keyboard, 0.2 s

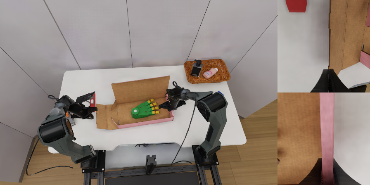R 180 1011 431, 1 100 0, 99 -1 15, 8. L -303 944 360, 34 94 2, 93 -34 16, 0. Camera 1051, -2 88 48, 100 2 0

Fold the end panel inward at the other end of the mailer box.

R> r1 w1 x8 L> a4 f25 s2 l2
